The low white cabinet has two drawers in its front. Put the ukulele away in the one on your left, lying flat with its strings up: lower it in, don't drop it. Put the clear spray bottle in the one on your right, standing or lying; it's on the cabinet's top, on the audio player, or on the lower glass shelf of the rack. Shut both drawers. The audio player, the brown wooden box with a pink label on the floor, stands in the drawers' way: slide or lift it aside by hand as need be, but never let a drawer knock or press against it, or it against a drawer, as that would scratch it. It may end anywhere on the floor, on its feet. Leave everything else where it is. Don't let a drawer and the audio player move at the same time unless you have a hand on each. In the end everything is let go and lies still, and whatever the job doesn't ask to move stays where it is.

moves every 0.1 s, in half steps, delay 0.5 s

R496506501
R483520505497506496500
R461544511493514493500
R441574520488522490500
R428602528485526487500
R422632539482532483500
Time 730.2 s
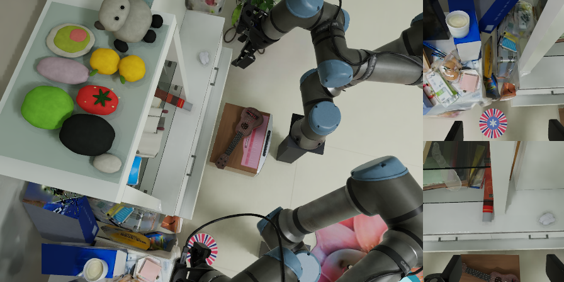C574 R521715380453587511525502597088 L481718218456589514526498596087

R422660552480540481500
R431686564478546480500
R447712573475550478500
R468732579473552477500
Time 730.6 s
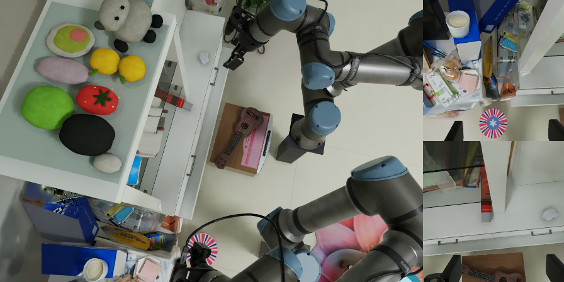C574 R514724382457590510534505594088 L481718218456589514526498596087

R495748578471556477500
R523758577471558475500
R552762569471560475500
R579760560473562475500
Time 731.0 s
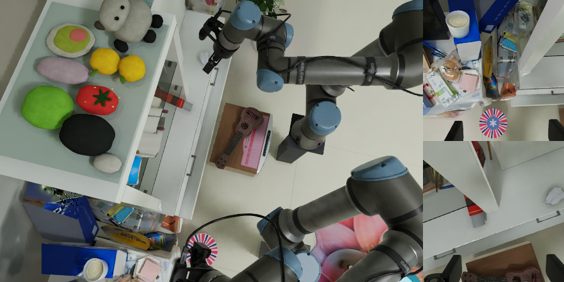C574 R501754392471595508557511581088 L481718218456589514526498596087

R604752543473562475500
R621734526473560477500
R634714507473556479500
R637690492475554478500
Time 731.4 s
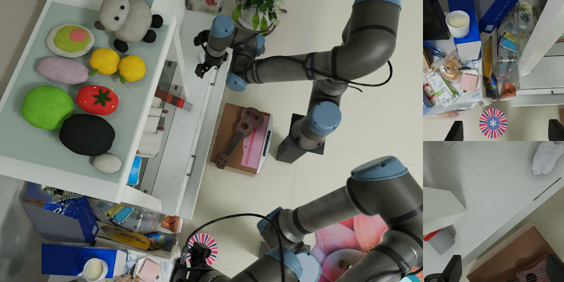C574 R500798406486599498583513554088 L481718218456589514526498596087

R634666478478550480500
R625638470480546481500
R611612464483538485500
R591584466485532487500
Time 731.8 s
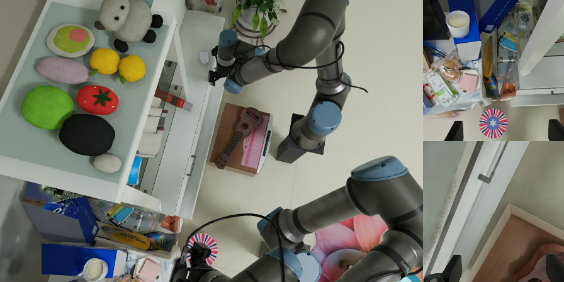C574 R519843413498599483598505517088 L481718218456589514526498596087

R568560471488522490500
R541536480493514493500
R519516490498506498500
R504504497
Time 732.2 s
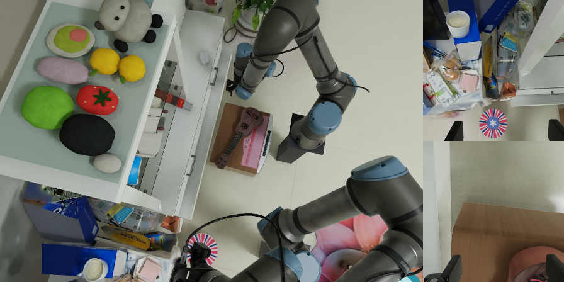C574 R543872410502595470599493487088 L481718218456589514526498596087

hold
hold
hold
R500514500
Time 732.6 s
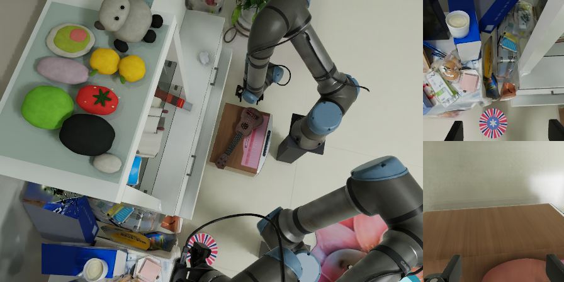C574 R554882405504593463596486474088 L481718218456589514526498596087

R498524500
R498534500
R498532500
R498532500
R498532500
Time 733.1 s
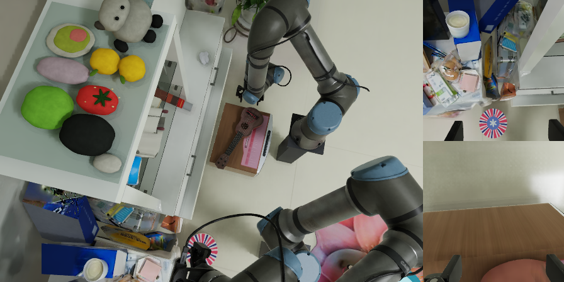C574 R554882405503593463596487474088 L481718218456589514526498596087

R498534500
R498534500
R498534500
R498532500
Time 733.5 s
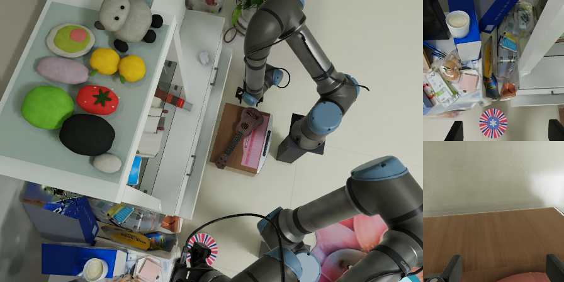C574 R554888405503593463595486474088 L481718218456589514526498596087

R496520491
R493508483
R494500479
R497500482
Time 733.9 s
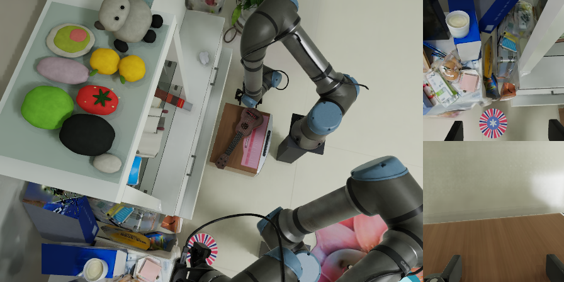C574 R554893405503593463595487474088 L481718218456589514526498596087

R495500476
R494500469
R493500465
R493500465
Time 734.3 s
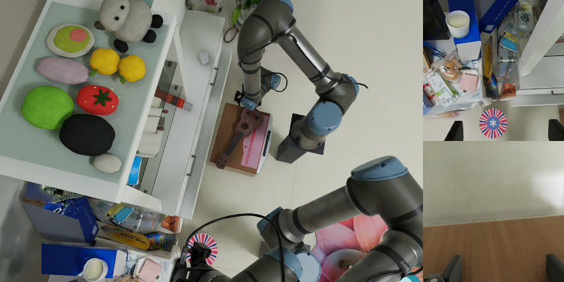C574 R553897403503593464596487474088 L481718218456589514526498596087

R493500465
R493500465
R495500464
R495500476
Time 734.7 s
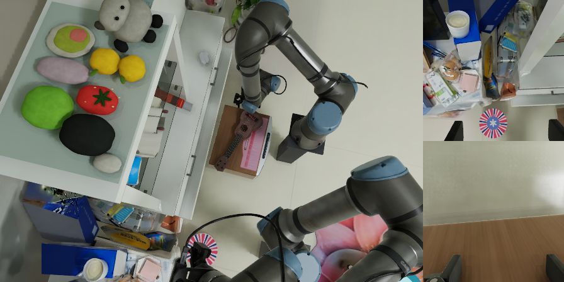C574 R552897399503593464596487474088 L481718218456589514526498596087

R495500474
R495500474
R493500465
R493500465
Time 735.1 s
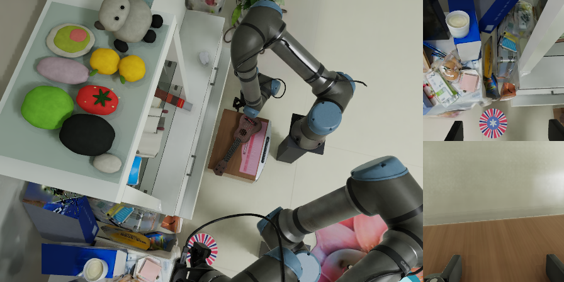C574 R550897394503593464596487474088 L481718218456589514526498596087

R493500465
R493500465
R493500465
R495500474
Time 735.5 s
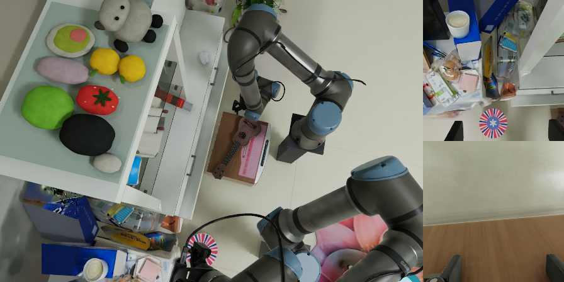C574 R549897389503593464596487474088 L481718218456589514526498596087

R497500476
R497500474
R493500465
R493500465
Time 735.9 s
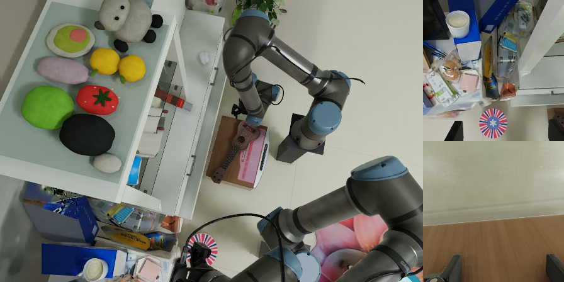C574 R548897383503593464596487474088 L481718218456589514526498596087

R493500465
R493500465
R493500465
R495500476
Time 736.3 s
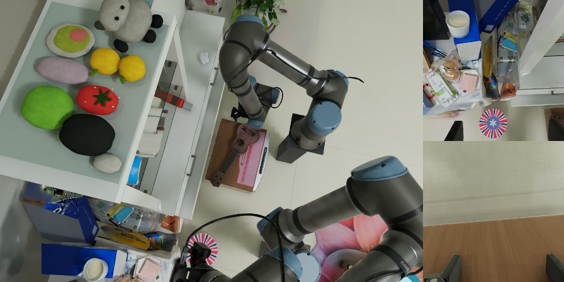C574 R547897379503593464596487473088 L481718218456589514526498596087

R497500476
R495500474
R493500465
R494500467
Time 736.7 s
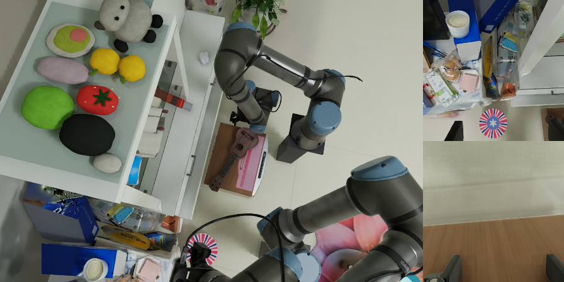C574 R546897373503593464596487474088 L481718218456589514526498596087

R494500467
R494500467
R493498465
R495498476
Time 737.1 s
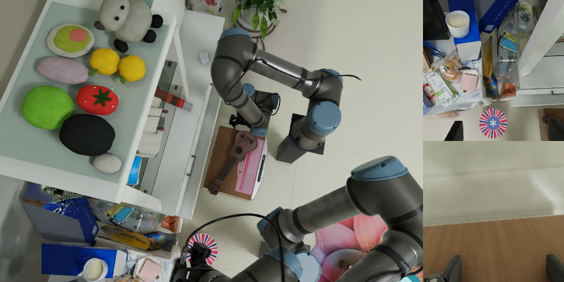C574 R545897368503593464595487474088 L481718218456589514526498596087

R495500476
R495500474
R493500465
R494500467
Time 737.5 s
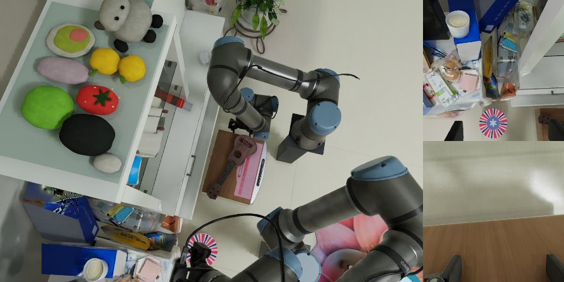C574 R544897363503593464595487473088 L481718218456589514526498596087

R494500467
R494500467
R493498465
R495500476
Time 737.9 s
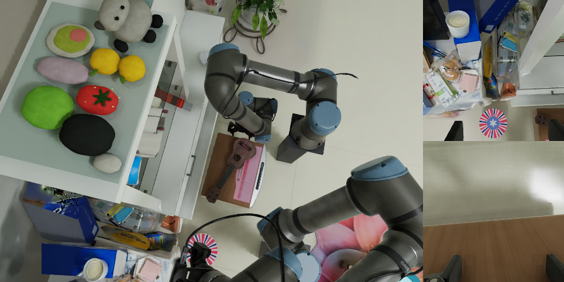C574 R543897358503593464595487473088 L481718218456589514526498596087

R495500476
R495500474
R491500465
R492500467
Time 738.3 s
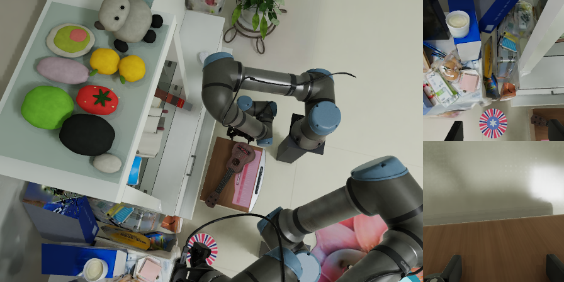C574 R541897352503593464595487473088 L481718218456589514526498596087

R494500467
R492500467
R491500465
R494500479
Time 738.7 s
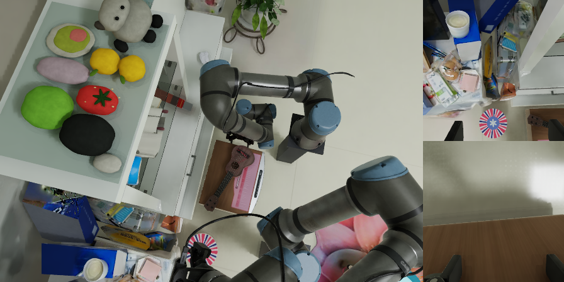C574 R540897348503593464595487473088 L481718218456589514526498596087

R497500482
R498500488
R499494496
R502488510
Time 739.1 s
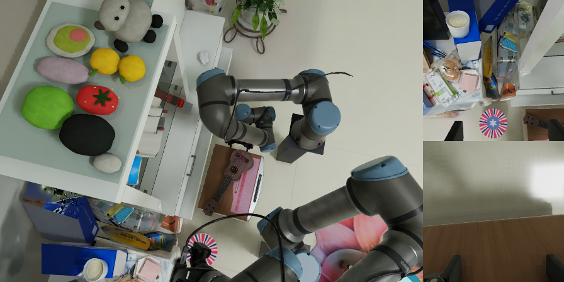C574 R539897342503593464595486473088 L481718218456589514526498596087

R502478512500500500460
R499470506500500500460
R498466500500500500460
R498464500500500500460
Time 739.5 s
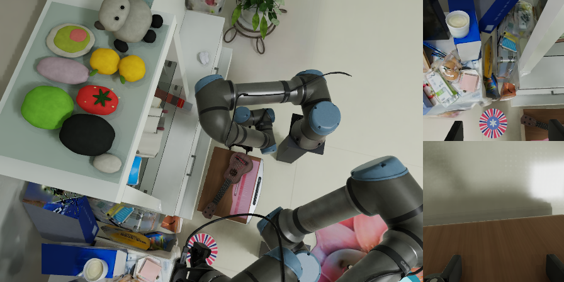C574 R538897339503593464595486474088 L481718218456589514526498596087

R498466500500500500470
R498464502500500500475
R498466502498500500489
R498464502
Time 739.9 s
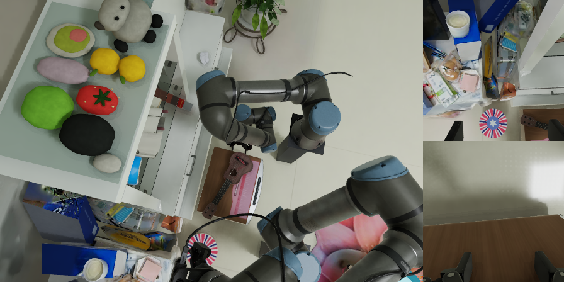C574 R539893340503593464595486474061 L481718218456589514526498596087

R498476500
R498486500
hold
hold
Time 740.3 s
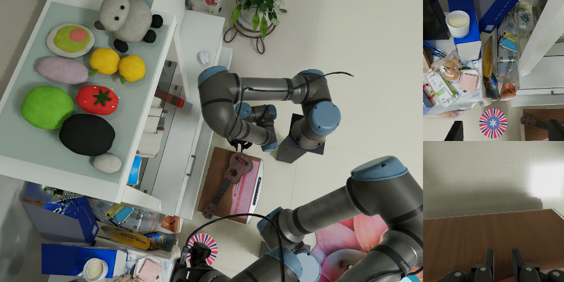C574 R539887341504593464595486474022 L481718218456589514526498596087

hold
hold
R492498510501500504500
R473496540503502516500
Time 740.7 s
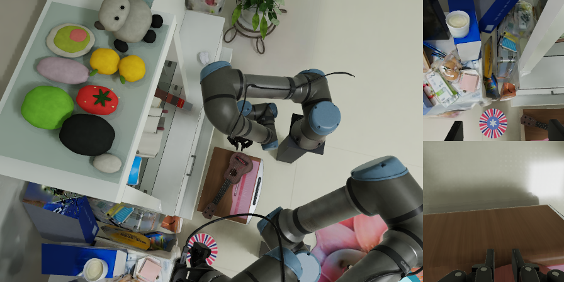C574 R539883341504593463595486474022 L481718218456589514526498596087

R449492585506506529500
R436486632510508541500
R442482666515508544500
R453476682521508545500
R472474681526508540500
R491476654524508532500
R500482604518506519500
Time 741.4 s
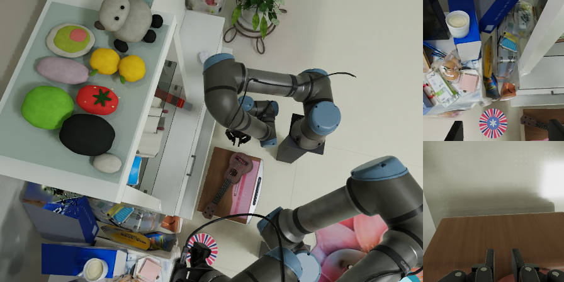C574 R533882350492593465596497472022 L481718218456589514526498596087

R501492547508504509500
R498498513
hold
hold
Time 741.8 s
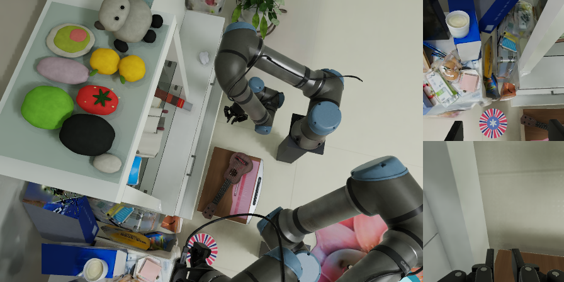C574 R526878381466592478591526469022 L481718218456589514526498596087

hold
hold
R485498525505500507500
R453488593517502525500
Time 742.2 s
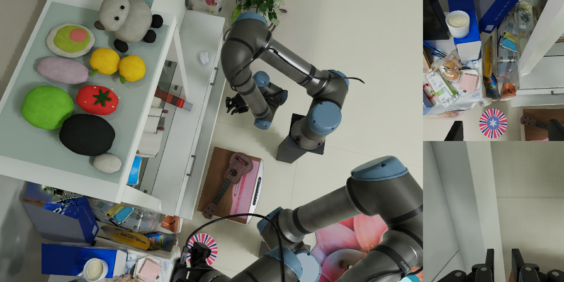C574 R526876391460590484589533468022 L481718218456589514526498596087

R423470680535506544500
R425450745549508552500
R454440747554508547500
R484450684541506531500
R499474588521504514500
R500494522505502503500
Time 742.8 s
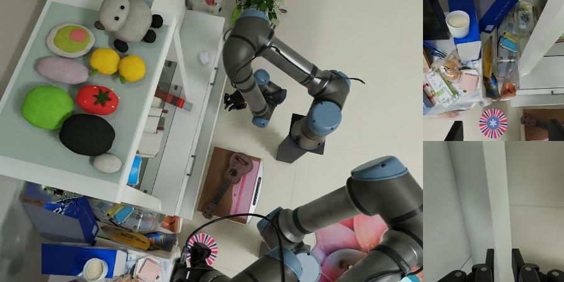C574 R521875401452587490585543470022 L481718218456589514526498596087

hold
hold
hold
hold
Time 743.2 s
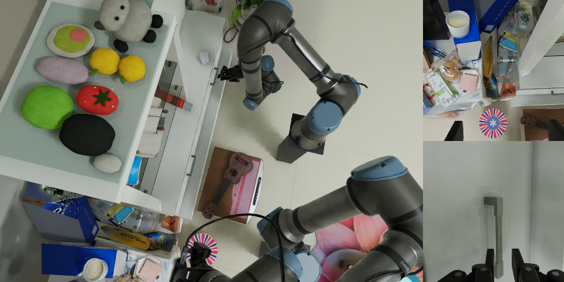C574 R513866439431571515569570483022 L481718218456589514526498596087

L498506502500504498500
L494524511497514496500
L488552525495528493500
L485582538492544489500
L485606552489556486500
L492628567489570484500
L501646581489578484500
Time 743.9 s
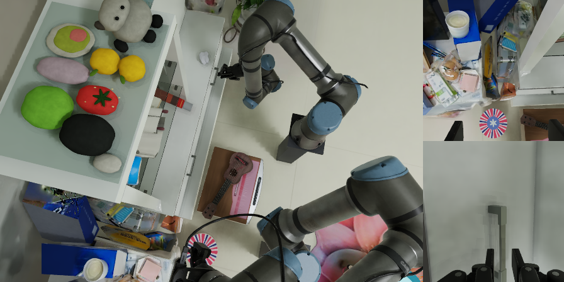C574 R513865440431570516568571483022 L481719219457589514528498596087

L515658591488586482500
L533666598488592482500
L552666600490596481500
L569664597493596483500
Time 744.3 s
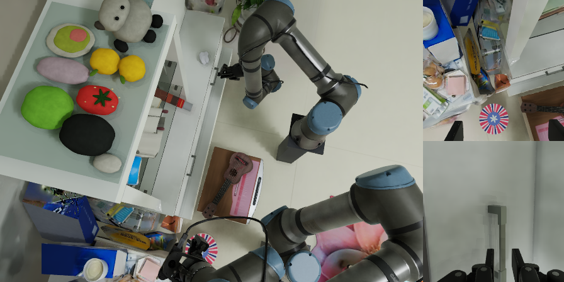C574 R513865440431570516568571483022 L479734226468592520553500585087

L583656592495592483500
L593644580497588482500
L596628567499580482500
L593610551499572486500
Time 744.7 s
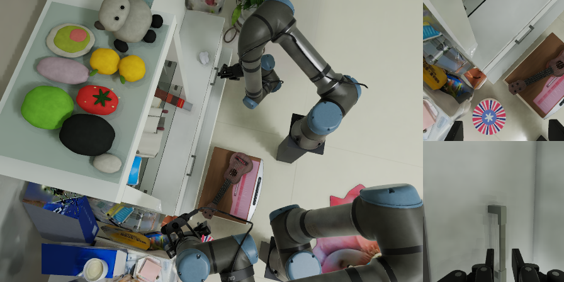C574 R513865440431570516568571483022 L482762242491596525589497545087

L584588537500560488500
L566566526500546490500
L541540514501528494500
L518518507500512498500
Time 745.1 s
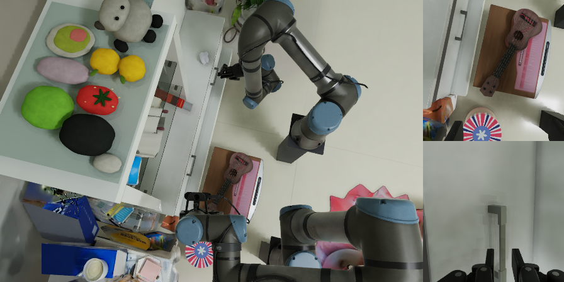C574 R513865440431570516568571483022 L497789258515597520599487489087

L506504501
hold
hold
hold
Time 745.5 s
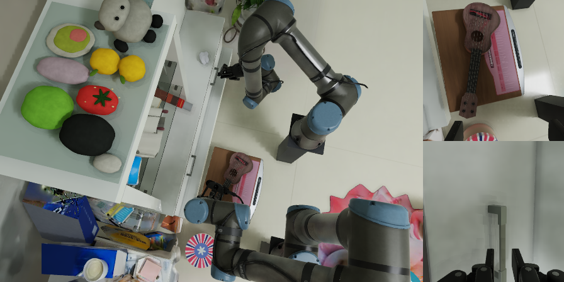C574 R513865440431570516568571483022 L511805265528595512587480456087

L494504503500502500500
L481514508503510504500
L463530517503522507500
L444550529504534511500
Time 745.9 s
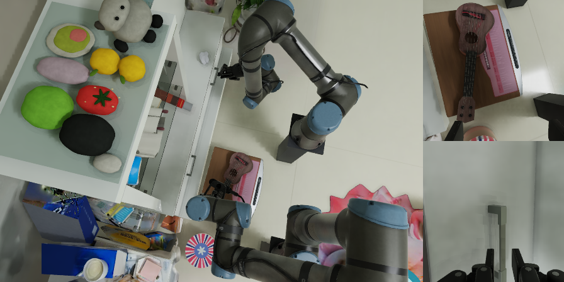C574 R513865440431570516568571483022 L513806265529595511586479453087

L431568542505546513500
L423588554505554517500
L423604564506562519500
L426622573504566522500
L434634580504570522500
L446644582504570522500
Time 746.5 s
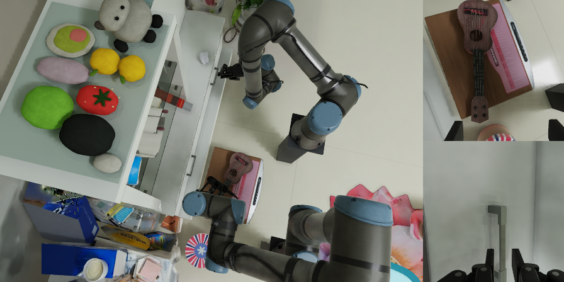C574 R513865440431570516568571483022 L506812269526596509579484440087

L461650581504570520500
L478652577502568520500
L492648573501564518500
L506638562499560518500
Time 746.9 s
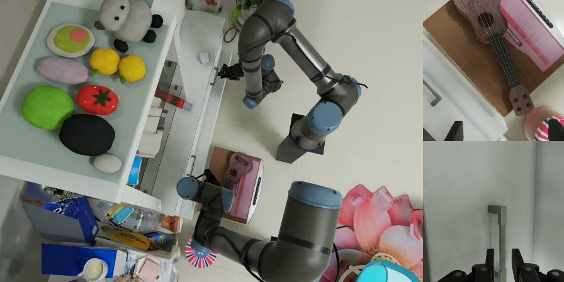C574 R513865440431570516568571483022 L492831281516599504551495414087

L512622551499552515500
L520602539498544513500
L517578527500532508500
L513548516501520506500
